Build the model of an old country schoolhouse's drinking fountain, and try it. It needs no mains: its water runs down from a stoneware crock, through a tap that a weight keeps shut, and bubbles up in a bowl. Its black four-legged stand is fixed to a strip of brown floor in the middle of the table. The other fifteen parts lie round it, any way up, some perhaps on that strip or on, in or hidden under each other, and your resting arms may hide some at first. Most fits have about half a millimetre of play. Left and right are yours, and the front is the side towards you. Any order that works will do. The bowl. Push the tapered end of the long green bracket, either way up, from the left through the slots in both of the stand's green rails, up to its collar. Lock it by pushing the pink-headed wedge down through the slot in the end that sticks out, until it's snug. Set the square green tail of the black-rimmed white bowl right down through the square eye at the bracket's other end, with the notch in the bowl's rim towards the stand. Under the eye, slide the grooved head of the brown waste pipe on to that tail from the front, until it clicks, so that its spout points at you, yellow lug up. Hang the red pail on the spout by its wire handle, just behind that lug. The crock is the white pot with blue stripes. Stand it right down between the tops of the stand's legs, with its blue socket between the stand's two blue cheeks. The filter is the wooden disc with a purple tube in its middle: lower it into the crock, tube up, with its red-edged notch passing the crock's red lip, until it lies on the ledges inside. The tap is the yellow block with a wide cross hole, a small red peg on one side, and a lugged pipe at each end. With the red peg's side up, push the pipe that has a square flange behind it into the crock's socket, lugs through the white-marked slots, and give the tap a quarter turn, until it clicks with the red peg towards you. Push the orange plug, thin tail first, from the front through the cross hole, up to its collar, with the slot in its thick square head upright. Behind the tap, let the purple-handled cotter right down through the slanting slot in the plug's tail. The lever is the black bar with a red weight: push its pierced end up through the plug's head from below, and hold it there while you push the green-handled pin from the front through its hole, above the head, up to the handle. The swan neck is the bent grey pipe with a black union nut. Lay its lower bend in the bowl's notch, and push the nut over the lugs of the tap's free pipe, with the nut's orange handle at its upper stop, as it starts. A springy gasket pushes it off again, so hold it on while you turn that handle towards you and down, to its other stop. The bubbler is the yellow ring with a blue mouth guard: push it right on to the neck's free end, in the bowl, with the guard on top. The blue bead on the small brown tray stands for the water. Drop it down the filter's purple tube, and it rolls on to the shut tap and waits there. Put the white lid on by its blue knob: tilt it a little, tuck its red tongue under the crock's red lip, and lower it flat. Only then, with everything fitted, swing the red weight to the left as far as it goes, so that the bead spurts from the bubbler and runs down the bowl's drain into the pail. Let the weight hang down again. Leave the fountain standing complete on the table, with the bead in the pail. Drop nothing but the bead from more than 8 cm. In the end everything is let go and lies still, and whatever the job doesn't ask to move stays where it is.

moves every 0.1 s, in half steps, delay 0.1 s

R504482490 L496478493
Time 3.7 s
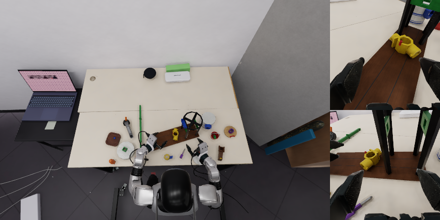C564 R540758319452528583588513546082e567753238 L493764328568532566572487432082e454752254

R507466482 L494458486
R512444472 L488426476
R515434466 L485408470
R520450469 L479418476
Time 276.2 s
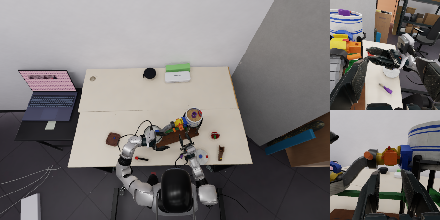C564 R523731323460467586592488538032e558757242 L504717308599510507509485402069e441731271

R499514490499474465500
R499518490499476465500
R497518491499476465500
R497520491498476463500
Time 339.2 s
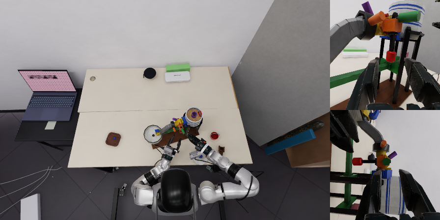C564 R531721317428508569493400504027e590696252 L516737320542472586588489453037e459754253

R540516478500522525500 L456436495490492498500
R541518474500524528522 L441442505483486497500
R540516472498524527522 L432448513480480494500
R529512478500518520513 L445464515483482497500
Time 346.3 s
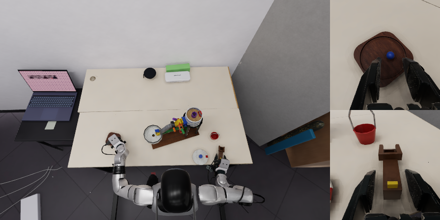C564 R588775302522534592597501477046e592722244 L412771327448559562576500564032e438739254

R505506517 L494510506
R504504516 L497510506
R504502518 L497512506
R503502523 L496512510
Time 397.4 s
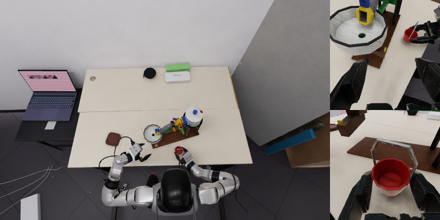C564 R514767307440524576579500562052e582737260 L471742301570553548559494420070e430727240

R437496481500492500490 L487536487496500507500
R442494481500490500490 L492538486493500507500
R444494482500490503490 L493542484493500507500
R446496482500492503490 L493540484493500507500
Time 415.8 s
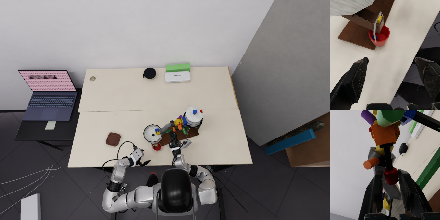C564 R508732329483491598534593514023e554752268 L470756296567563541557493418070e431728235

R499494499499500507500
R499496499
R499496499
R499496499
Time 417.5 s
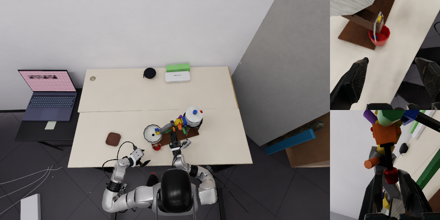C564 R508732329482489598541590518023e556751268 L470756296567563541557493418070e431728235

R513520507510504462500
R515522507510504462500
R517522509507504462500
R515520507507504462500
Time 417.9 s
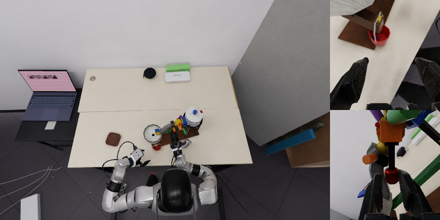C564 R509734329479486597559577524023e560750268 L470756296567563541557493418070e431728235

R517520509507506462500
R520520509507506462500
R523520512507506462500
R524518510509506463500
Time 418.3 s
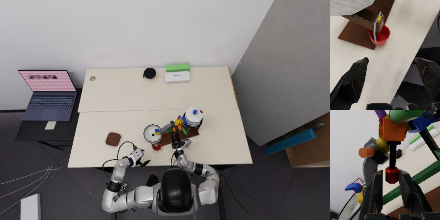C564 R511736329476485596574561528023e564748269 L470756296567563541557493418070e431728235

R524516510509508463500
R525516512510508462500
R527514513510508462500
R530514513509508463500
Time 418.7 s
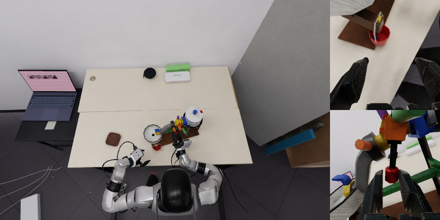C564 R513738330473484595585541531023e568745270 L470756296567563541557493418070e431728235

R530512513509508463500
R528510512509508466500e524472510
R527506510509506469500e521472510
R524506510506506475500
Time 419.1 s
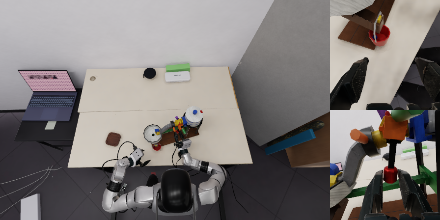C564 R516740331470483594592519533023e572741271 L470756296567563541557493418070e431728235

R524506510503508480500
R521502510504508484500
R523500509504508484500
R524498510504508484500
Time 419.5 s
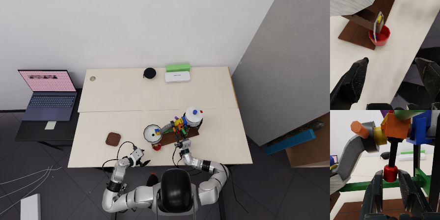C564 R517740331468484594594510534023e574739272 L470756296567563541557493418070e431728235

R524498510504508484500
R523498512504508487500
R523498512506508486500
R523498512506508486500
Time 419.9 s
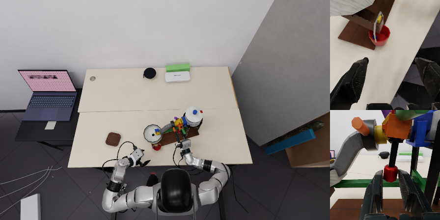C564 R518741331467485593594501534023e575737272 L470756296567563541557493418070e431728235

R524498510506508486500
R521498510503508492512
R520496509501508496512
R518496510501506499508
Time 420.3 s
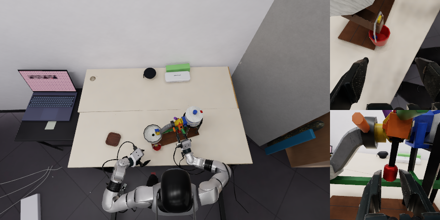C564 R519741331466485593594495533033e576736272 L470756296567563541557493418070e431728235

R518496510503508500500
R523498497501508501500
R527502485501508501500
R526504469
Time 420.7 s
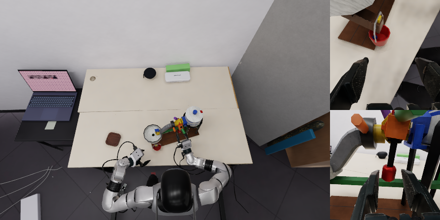C564 R520741330468485593595495532034e577736271 L470756296567563541557493418070e431728235

R522504465
R520502469
R517502475
R514502483
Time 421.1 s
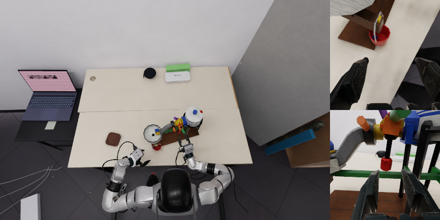C564 R522741324468484593595495532034e579736268 L470756296567563541557493418070e431728235

R514504486
R516504487
R516504487
R514504486
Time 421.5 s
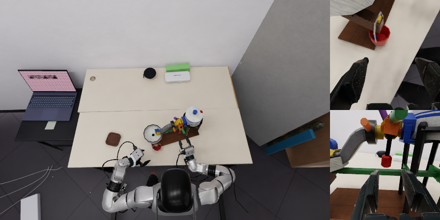C564 R523742322468484593595495532034e581736266 L470756296567563541557493418070e431728235

R514506486
R513506490
R513504496
R511502500
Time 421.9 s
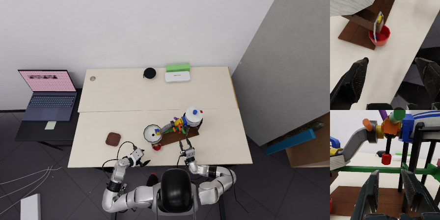C564 R524742320468484593595495532034e581736265 L470756296567563541557493418070e431728235

R510504502
R510504502
R510504502
R507504501
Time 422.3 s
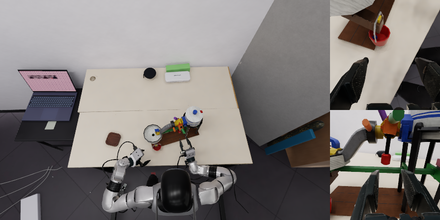C564 R524742320468484593595495531034e581736265 L470756296567563541557493418070e431728235

R507502501
R504502501
hold
hold
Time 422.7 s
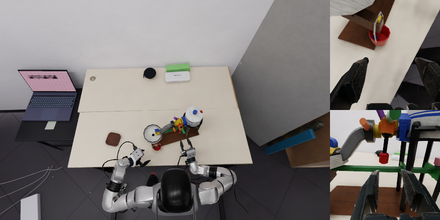C564 R525742320469484594595495531034e582736265 L470756296567563541557493418070e431728235

hold
hold
hold
hold
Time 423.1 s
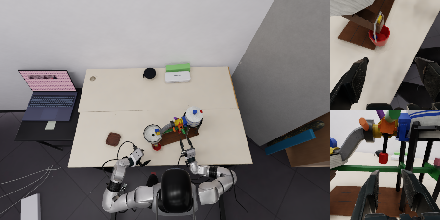C564 R525742320469484594595495530034e582736265 L470756296567563541557493418070e431728235

hold
hold
hold
hold
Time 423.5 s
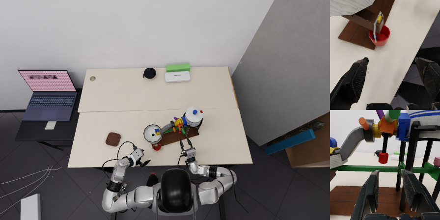C564 R525742320469484594595495530034e582736265 L470756296567563541557493418070e431728235

hold
hold
hold
hold
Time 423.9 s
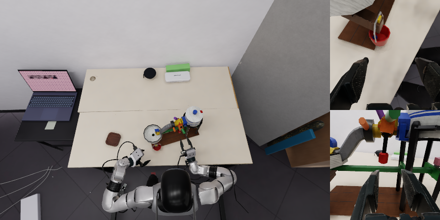C564 R525742320469484594595495530034e582736265 L470756296567563541557493418070e431728235

done
